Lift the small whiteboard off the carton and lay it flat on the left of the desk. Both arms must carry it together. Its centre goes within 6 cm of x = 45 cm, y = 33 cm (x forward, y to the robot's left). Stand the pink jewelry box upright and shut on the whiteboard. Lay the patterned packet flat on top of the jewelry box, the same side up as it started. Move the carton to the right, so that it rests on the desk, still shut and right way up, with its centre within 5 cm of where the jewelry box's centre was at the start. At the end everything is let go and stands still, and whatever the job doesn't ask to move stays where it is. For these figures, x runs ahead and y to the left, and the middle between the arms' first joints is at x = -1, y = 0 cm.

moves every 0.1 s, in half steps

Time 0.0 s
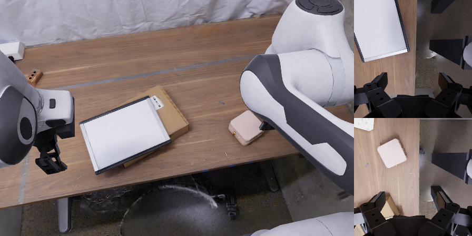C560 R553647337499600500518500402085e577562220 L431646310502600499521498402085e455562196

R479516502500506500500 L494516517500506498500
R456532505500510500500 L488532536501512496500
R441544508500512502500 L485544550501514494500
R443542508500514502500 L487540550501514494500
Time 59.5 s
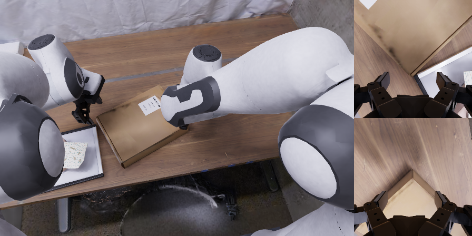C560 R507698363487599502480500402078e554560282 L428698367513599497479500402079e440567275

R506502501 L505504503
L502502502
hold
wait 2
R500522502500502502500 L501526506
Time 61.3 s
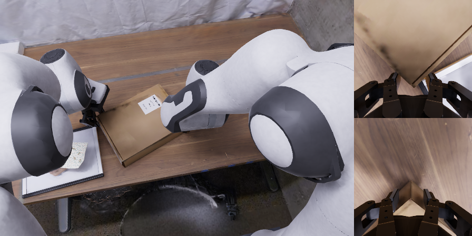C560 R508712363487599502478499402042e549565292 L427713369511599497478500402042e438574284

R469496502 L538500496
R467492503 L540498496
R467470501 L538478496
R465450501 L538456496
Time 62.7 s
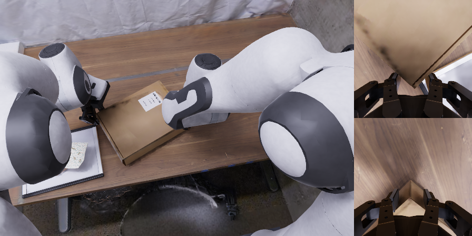C560 R511707363488599501478499403042e551563288 L431707369511599497478499402042e440571280

R545492499502496502500 L616498492499498496500
R537492500 L608496490
R529492498 L598498490
R531494498 L602498491499498496500
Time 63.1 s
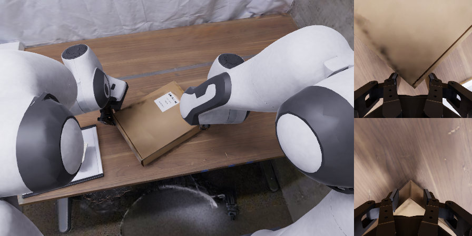C560 R526707363488599501479499402042e556561287 L446707368511599497479499402042e444570279

R537494500501496504500 L608498492
R535494499 L606496492499496496500
R533492499 L604496491
R533492497 L604498491
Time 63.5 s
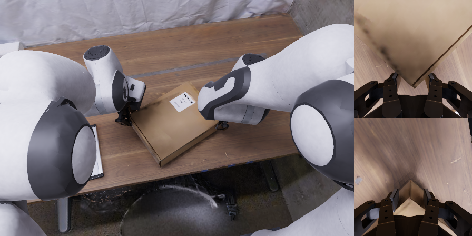C560 R541707364488599502480499402042e561560286 L460707367511599497481499402042e449570279

R533494497502496502500 L604498491
R533494499 L604498491498498498500
R533494499 L604496493
R535494499499496504500 L604498493501498496500
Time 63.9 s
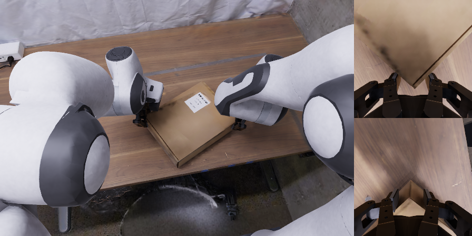C560 R555707364488599503481500402042e564559285 L475707366511599497482499402042e453570279

R535496497497496503500 L604498493
R533496497497496503500 L604500493501498496500
R533496497 L603498495
R533496497 L603496497501498496500
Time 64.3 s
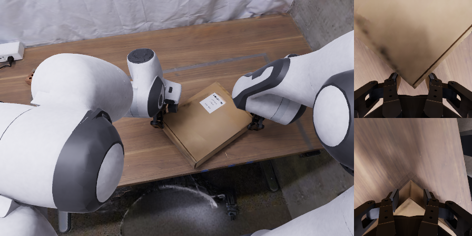C560 R569707363488599503482500402042e568559285 L489707365511599497483499401042e458571279

R535496497497496503500 L603496495
R533496499497494503500 L603496495501496496500
R535498499497494503500 L603496495
R535500497497496503500 L603498495
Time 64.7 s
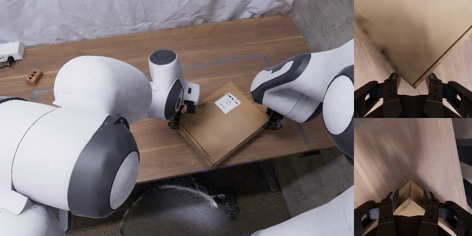C560 R584706364488599503484501401042e571559286 L503707364511599498485499401042e463572280

R536502495497496503500 L605496496
R533502497497496503500 L603496495499498496500
R531502498495496505500 L601494495
R525502499495496505500 L595494498
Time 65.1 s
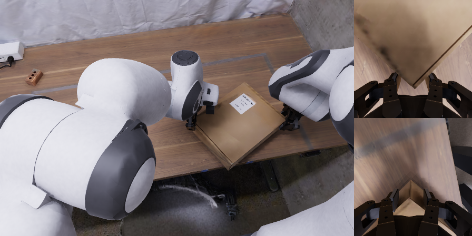C560 R598706364488599503485501401042e574560287 L517707363511599497486498401043e467574281

R507502497497496505500 L576494498
R497508495497498505500 L566500498503498497500
R491512496497498505500 L560504498
R494514499497496505500 L564506499
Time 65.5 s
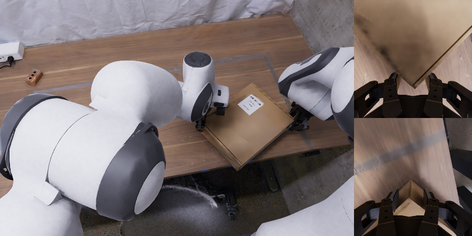C560 R605708363488599503486501401042e576561290 L524708362511599497486498401043e470576282

R488510498497498505500 L559504500
R476506497497498505500 L547498502
R470510498497498505500 L539502500
R466514497495498505500 L535506501
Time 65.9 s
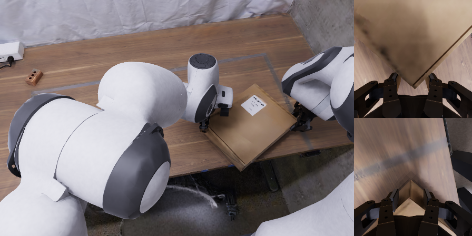C560 R607709363488599503486501401042e577562291 L527710362510599497486498401043e472577282

R466518497495498505500 L535510501
R466514497497498505500 L536506502
R466512497497498505500 L536502502
R466512497497498505500 L536500502
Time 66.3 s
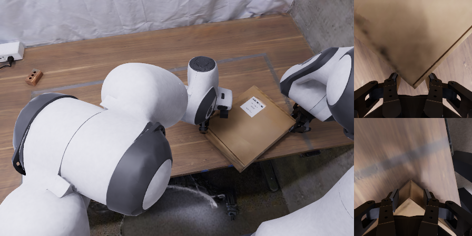C560 R607711363488599502486501401042e577563293 L527712362510599497486498401043e472579284

R466512497497498505500 L535502501
R466508497497498505500 L536498502
R466504497497498505500 L536496502
R466504497497498505500 L536496502
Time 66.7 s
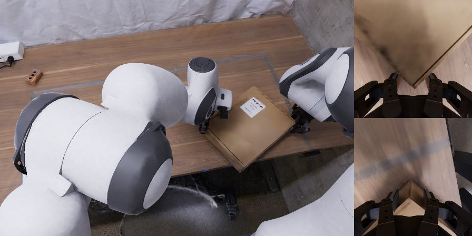C560 R607712363488599502486501401042e577564294 L527713362510599497487498401043e472579284

R466504497497498505500 L536496502
R466504497497498505500 L535496501
R466504497497498505500 L535496501
R466504497497498505500 L535496501
R466504497497498505500 L535496501
R476502497497498505500 L524496501
R486500497497498505500 L514498501
R493500496497498505512 L510498500501500494512
R496500499497498503512 L504498499501500496512
R498496500500500502533 L502494498500500498533
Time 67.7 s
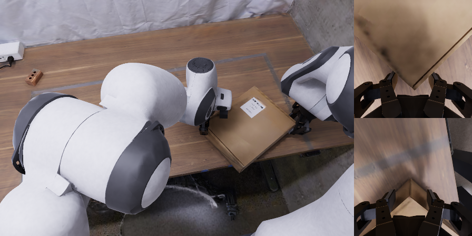C560 R606712363486599501487499401053e577564294 L527713362512599498487499401053e472579284

R504490501500500500525 L496490499500500500525
R513458499500500500524 L488456499500500500524
R515428497500500500515 L484428499500500500516
R519408498500500500506 L480408496500500500508
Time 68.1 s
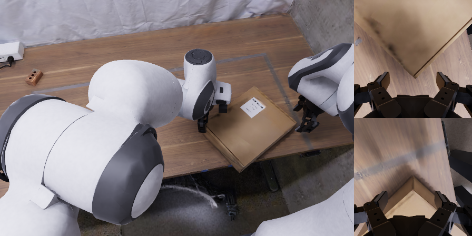C560 R609702364486599502487500401078e578560287 L525702363512599498487500401078e469574280

R517414496 L483416494
R509458496 L491458494
R502490498 L497490495
R498510498 L501510496
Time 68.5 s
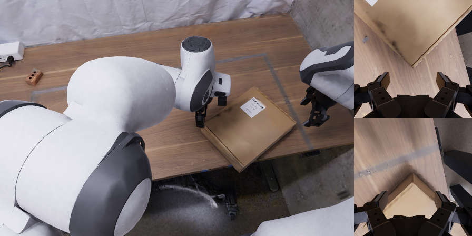C560 R610693363486599501487500401078e578557279 L523694362512599498487499401079e467569275

R502506500 L502506500
hold
hold
hold
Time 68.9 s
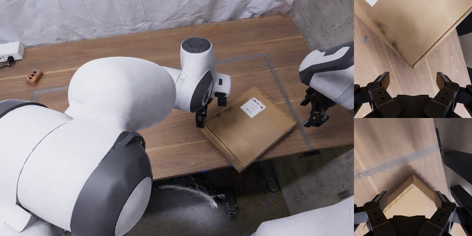C560 R610694363486599501487500401078e578558279 L523694362513599498487500401079e467570275

hold
hold
hold
hold
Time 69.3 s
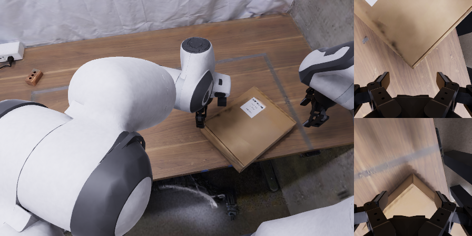C560 R610694363486599501487500401078e578558279 L523694362513599498487500401079e467570275

hold
hold
hold
hold
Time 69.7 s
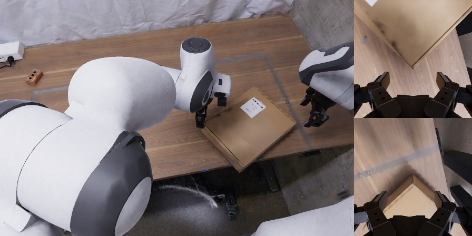C560 R610694363486599501487500401078e578558279 L523694362513599498487500401079e467570275

hold
hold
hold
hold
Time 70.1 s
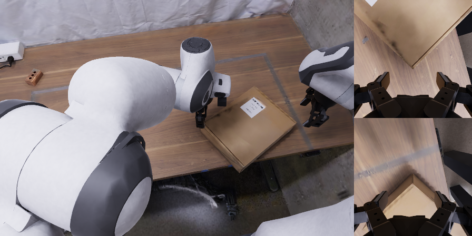C560 R610694363486599501487500401078e578558280 L523694362513599498487500401079e467570275

done
